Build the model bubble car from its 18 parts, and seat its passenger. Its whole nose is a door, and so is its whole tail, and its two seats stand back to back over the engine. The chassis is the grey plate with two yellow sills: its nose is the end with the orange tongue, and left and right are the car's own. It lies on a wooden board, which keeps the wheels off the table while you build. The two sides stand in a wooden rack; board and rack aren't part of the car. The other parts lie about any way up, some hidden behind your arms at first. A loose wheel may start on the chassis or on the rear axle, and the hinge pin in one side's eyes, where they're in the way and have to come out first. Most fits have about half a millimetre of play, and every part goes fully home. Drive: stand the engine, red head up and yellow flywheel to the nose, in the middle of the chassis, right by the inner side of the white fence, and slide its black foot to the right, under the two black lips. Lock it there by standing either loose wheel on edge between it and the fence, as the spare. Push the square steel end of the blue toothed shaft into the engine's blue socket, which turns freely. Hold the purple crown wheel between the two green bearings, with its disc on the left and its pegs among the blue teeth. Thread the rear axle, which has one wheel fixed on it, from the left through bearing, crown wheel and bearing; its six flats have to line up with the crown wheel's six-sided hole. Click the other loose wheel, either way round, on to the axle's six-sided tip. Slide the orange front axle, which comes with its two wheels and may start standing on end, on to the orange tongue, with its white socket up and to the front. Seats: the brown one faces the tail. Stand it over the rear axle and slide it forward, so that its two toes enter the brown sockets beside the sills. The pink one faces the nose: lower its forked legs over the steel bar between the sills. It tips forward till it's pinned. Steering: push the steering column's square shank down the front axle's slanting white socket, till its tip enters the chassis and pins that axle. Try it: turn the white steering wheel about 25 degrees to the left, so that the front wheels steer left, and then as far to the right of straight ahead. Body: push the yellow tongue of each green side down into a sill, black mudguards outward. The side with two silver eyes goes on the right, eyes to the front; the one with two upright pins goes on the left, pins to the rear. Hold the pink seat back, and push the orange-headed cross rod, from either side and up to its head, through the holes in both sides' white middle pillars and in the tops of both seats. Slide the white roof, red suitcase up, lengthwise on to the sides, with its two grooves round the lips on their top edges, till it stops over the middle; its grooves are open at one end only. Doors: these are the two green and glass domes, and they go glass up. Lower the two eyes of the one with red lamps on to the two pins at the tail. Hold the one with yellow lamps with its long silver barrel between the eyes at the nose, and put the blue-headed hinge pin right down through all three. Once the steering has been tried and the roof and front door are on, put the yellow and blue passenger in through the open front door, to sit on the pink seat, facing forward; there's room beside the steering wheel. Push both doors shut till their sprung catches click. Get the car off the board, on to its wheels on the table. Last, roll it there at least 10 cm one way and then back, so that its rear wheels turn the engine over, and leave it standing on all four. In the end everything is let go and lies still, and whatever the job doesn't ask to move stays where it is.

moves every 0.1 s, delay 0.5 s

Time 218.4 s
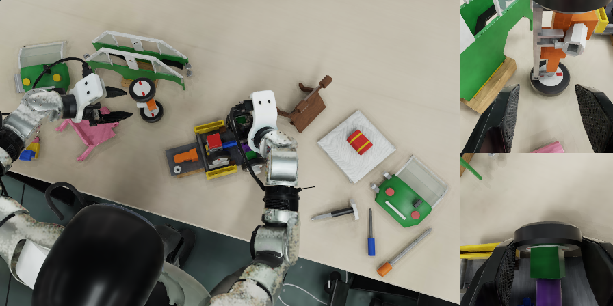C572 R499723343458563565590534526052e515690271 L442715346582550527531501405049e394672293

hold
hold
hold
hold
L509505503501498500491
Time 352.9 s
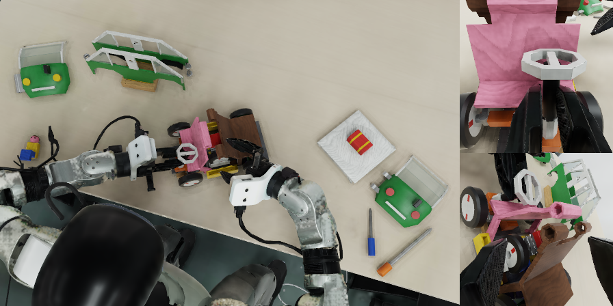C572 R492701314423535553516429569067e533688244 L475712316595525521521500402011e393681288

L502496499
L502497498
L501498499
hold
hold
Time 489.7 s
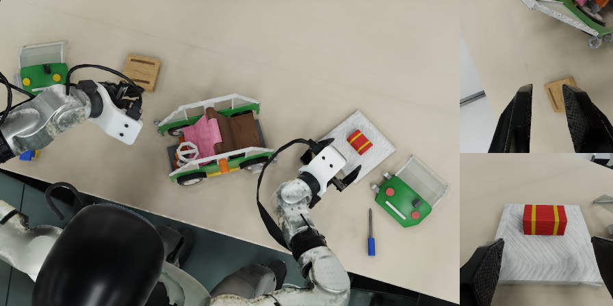C572 R556718322573529562565498424072e533684254 L454689339552574543450567445025e393651291

R514502506
R511502505
R510502505
R507500503
R507500503
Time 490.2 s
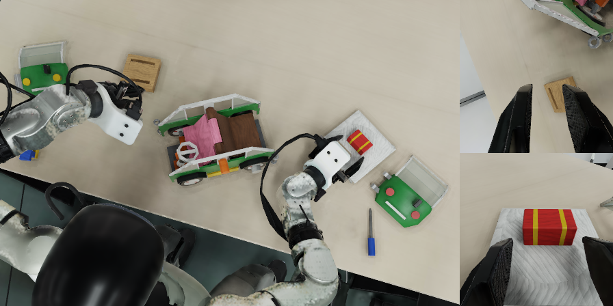C572 R560722326575525561564498423058e529687258 L454689339552574543450567445025e393651291

R507500504
R508501505
R508501505
R506500503500501500460
R504500500499501500460
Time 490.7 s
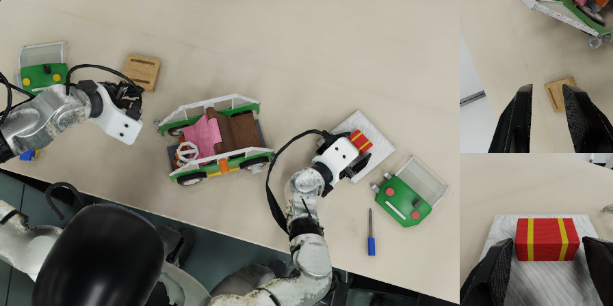C572 R564723328575525561563499423058e527688261 L454689339552574543450567445025e393651291

R501501500499500500460
R501501500499500500460
R501501499499500500460
hold
hold
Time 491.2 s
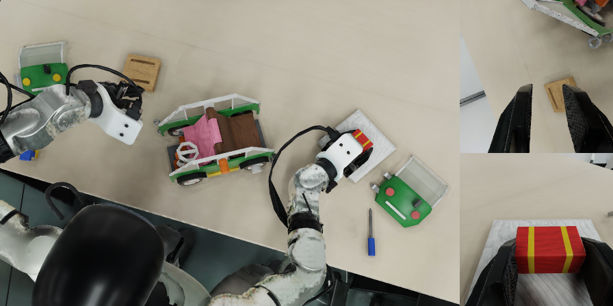C572 R566723330575525561563500422046e525688263 L454689339552574543450567445025e393651291

hold
hold
R501494499
R501486499
R499481501
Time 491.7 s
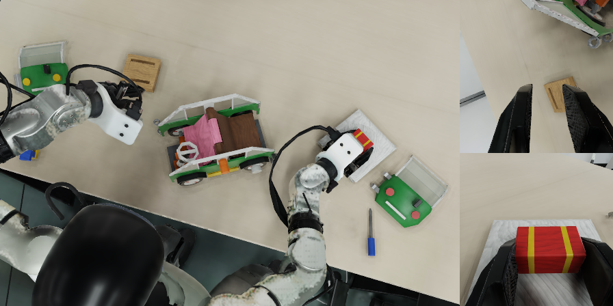C572 R566723330575525561563499423046e525688263 L454689339552574543450567445025e393651291

R496477504
R496484505
R497491504
R498495504
R499494503
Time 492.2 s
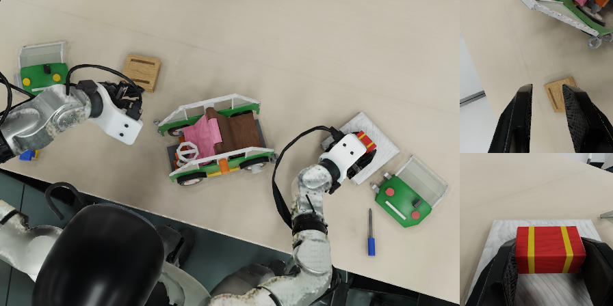C572 R568721329576527560563497422046e527686262 L454689339552574543450567445025e393651291

R499494504
R499494504
R500495502
R500496502
R500497501
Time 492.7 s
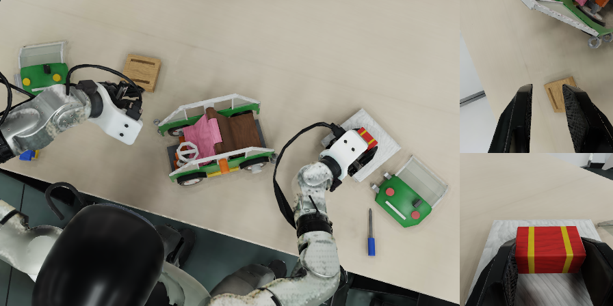C572 R567718329575527560563497422046e530684261 L454689339552574543450567445025e393651291

R500498501
hold
hold
hold
L500499510496494501500
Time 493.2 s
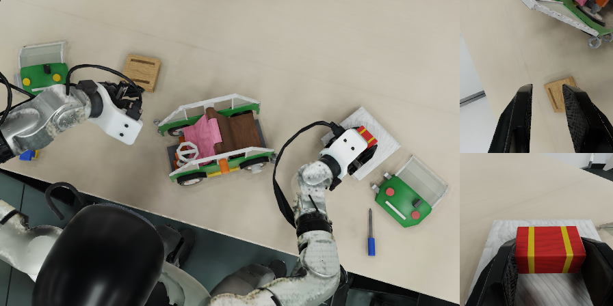C572 R567717330575526561563498423046e530684261 L454689339552574543450567445025e393651291

L500498520491488501500
L502494524487484501510
L502491522485483501510
L507488515483484500521
L510487510483484500517
L513484504482485499522
L516482500482486499515
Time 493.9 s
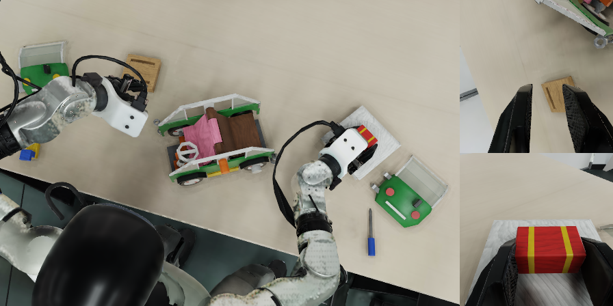C572 R567716330575526561563499423046e530684261 L455689343547578541454561435029e398650295

L518479494481486498514
L521478490481487498507
L522476484481488497500
L524475481480489497500
L522476479482490497500
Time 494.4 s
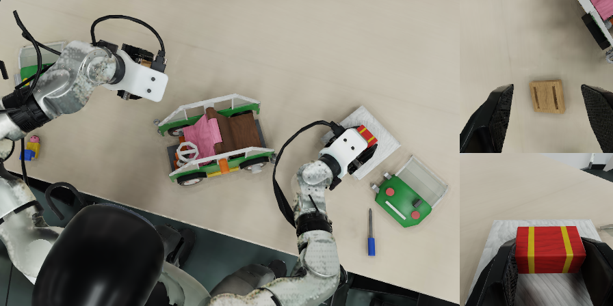C572 R567716330575526561563499423046e530684261 L460685346539587529467543416059e408648303

L520478479484491496500
L509487488490493498500
L503494495495496499500
L500497500
L500497500
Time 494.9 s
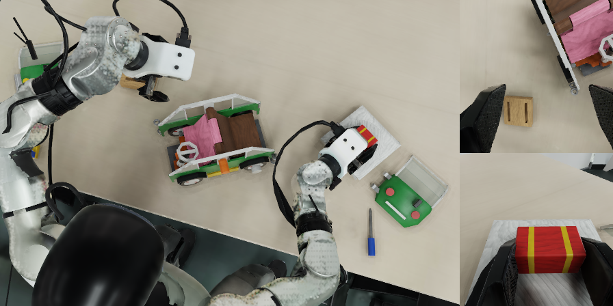C572 R567716330575526561563499423046e530684261 L471675339538592508482516403069e422643306

L500497501
L500498500
hold
hold
hold
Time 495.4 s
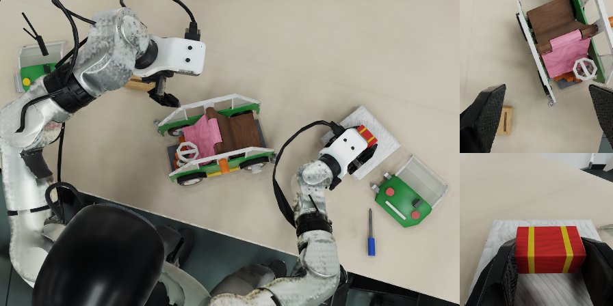C572 R567716330575526561563499423046e530684261 L475671335541591500488505401069e427640306

R496489500500493500490
R491479500500486500490
R480473500499480501490
R469474501498477502490
R462475500498476502490
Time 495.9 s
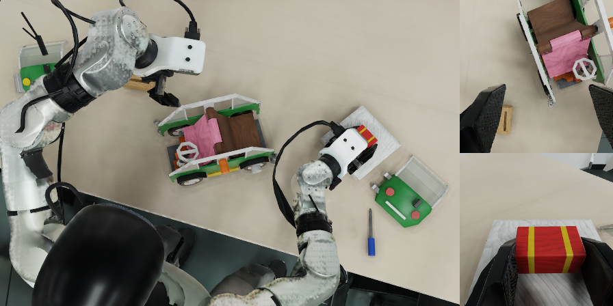C572 R567716330575526561563499423046e530683260 L475671335540591500489505401069e428640306

R458475499498476503490
R452473499499477503490
R449473498499477503490
R450478498500479502490
R454482497499482502490
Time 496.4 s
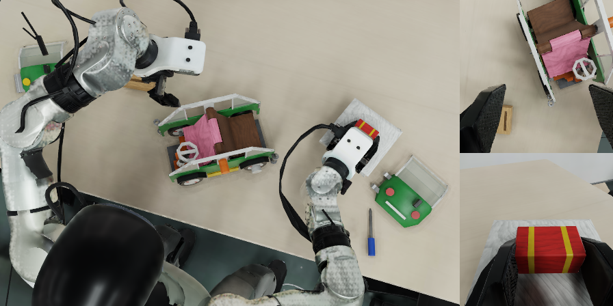C572 R562705330560524576579498439046e537675252 L475671335540592500489505401069e428640306

R458484497499485502490
R459485496499486502490
R459487495499486501490e500498495
R466490496499489501490e500500496
R466489496500489501490
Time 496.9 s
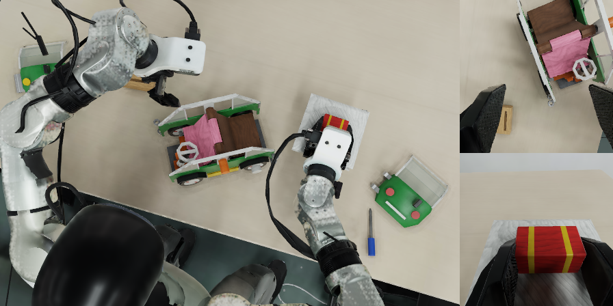C572 R543693329531526592595499468046e540665245 L475671335540592500489505401069e428640306

R462488496500489501490
R471493496499492501490
R471495496499492501490
R467495496499491501490
R464494496499490501490
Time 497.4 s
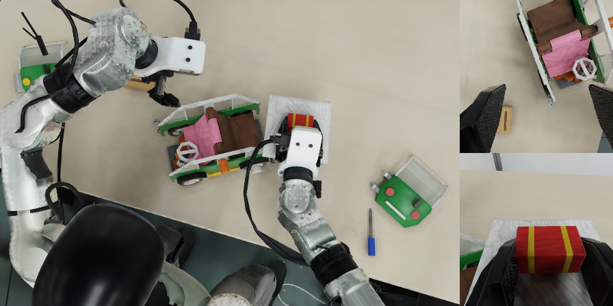C572 R526687328511526596599500489046e540662243 L475671335540592500489505401069e428640306

R463495495499491501490
R462497494498491501490
R458497494498490501490
R473499496498494500490
R473501495498495500490e496511515
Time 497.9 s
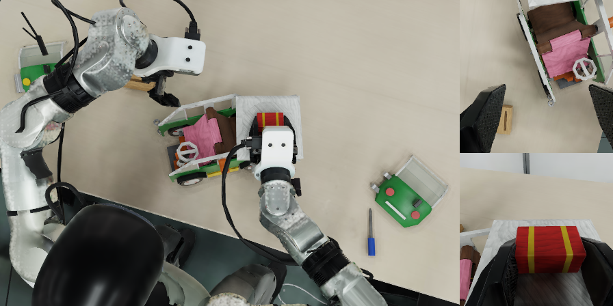C572 R511682327497525597600500504046e540662246 L475671335540592500489505401069e428640306

R469501495498494500490e493513519
R459498494499491501490
R476499496499496499490
R475501496
R470504496
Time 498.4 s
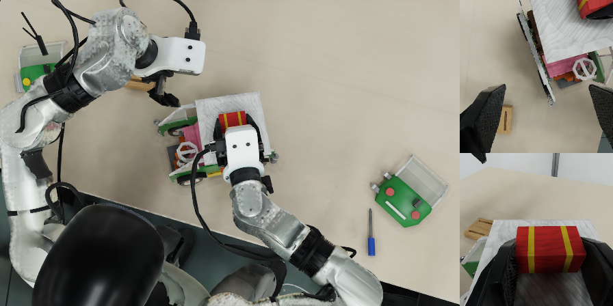C572 R495679325484525595599500516046e539663253 L475671335540592500489505401069e428640306

R469505495
R472506495
R470507496
R473506496
R477508498
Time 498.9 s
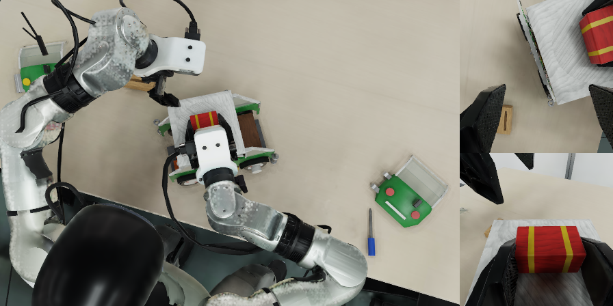C572 R481677324477524594597500523046e534667262 L475671335540592500489505401069e428640306

R473508499
R469507498e469515516
R481512501e477516508
R488515502
R491515502
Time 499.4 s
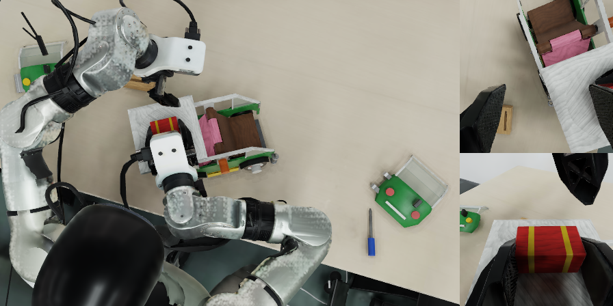C572 R467678322476526594597500524046e523671275 L475671335540592500489505401069e428640306

R491513501
R497510501
R503508501
R506507500
R506506500
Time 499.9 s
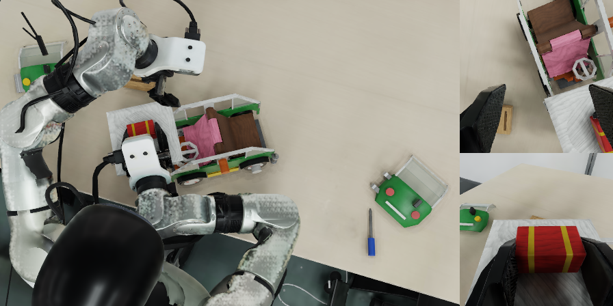C572 R456682322477526594597500524046e513676280 L475671335540592500489505401069e428640306

R504505499
R504504499
R502503498
R500502498
R498502497
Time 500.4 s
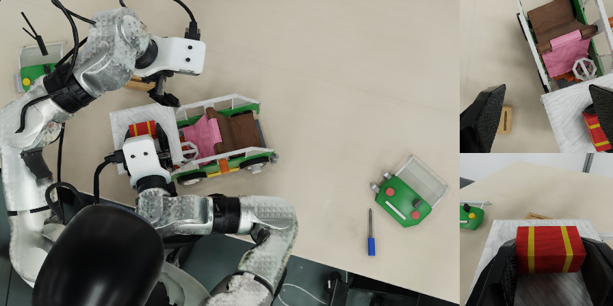C572 R457686323479526594597499522046e513678279 L475671335540592500489505401069e428640306

R498502497
R498502497
R498502497
R498501498
hold
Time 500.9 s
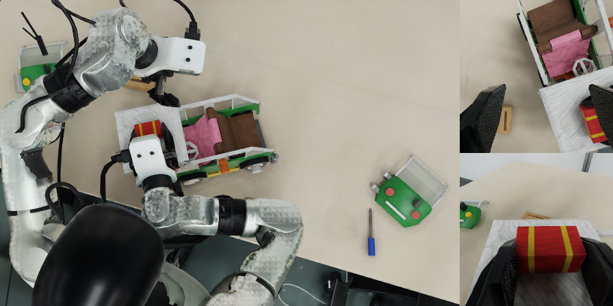C572 R458687324478526594597499523046e515679278 L475671335540592500489505401069e428640306

hold
hold
hold
hold
R499500497499499500490
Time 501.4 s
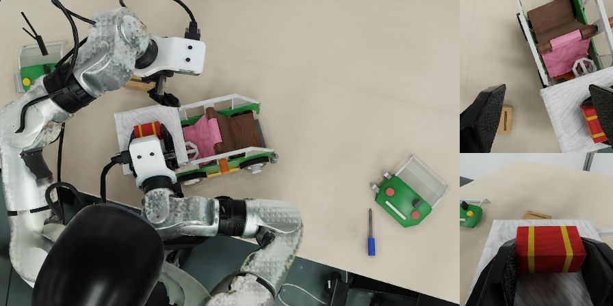C572 R458687323478526594597500523046e515679278 L475671335540592500489505401069e428640306

R497500495498498499490
R497500494497498499490
R498500497
R499499499
hold
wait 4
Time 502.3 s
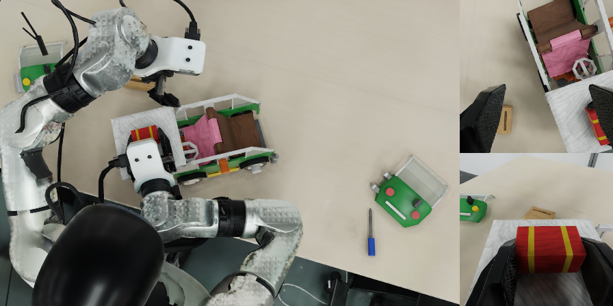C572 R457688321476528593597500526046e514679278 L475671335540592500489505401069e428640306

hold
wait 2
R503500500
R505501501
R507501501501500500490
R506502501
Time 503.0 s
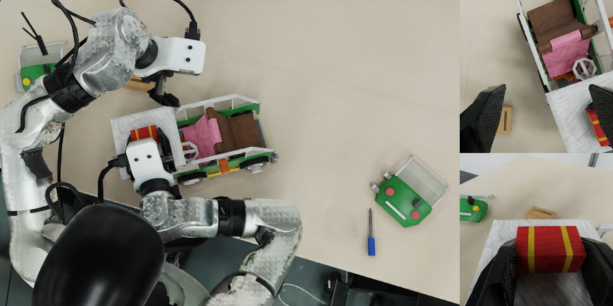C572 R457687321476529593597500526046e514679278 L475671335540592500489505401069e428640306

R506502501
R506502500
R506502500
R505502501
R504502501
R505502501
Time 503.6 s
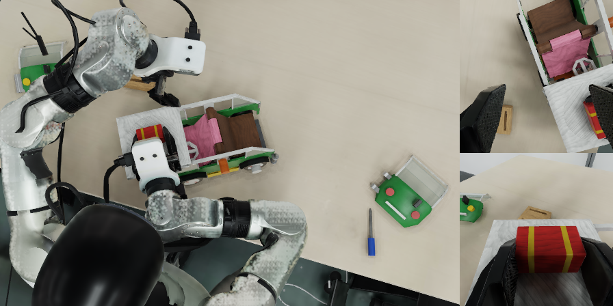C572 R459688322476528593597499525046e517678277 L475671335540592500489505401069e428640306

R506502501
R508502502
R509502502
R508502501
R505502500
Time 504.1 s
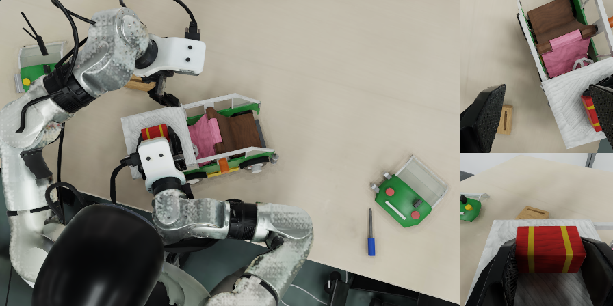C572 R461688322475528593597499526046e519678276 L475671335540592500489505401069e428640306

R503502500
R502502500
R502502500
R501502500
R502502500
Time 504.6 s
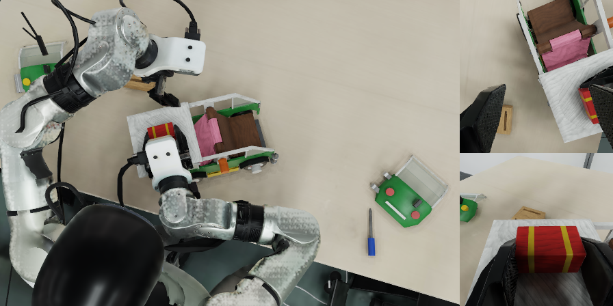C572 R464688323475527593597499526046e521678274 L475671335540592500489505401069e428640306

R502502500
R501502500
R501502500
R501502500
hold
hold
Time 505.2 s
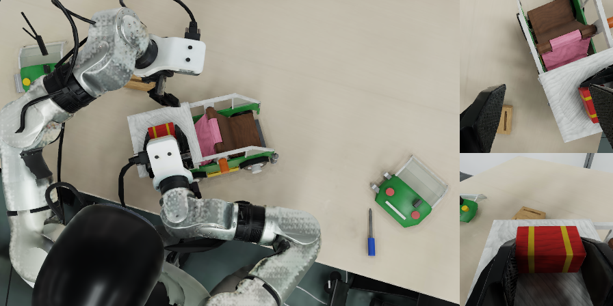C572 R464688323475527593597500526046e522678274 L475671335540592500489505401069e428640306

hold
R503501501
R505501501
R506501502
R506501502
R505500502
R506500502
R509500502
R509500502
R509500502
R507499502
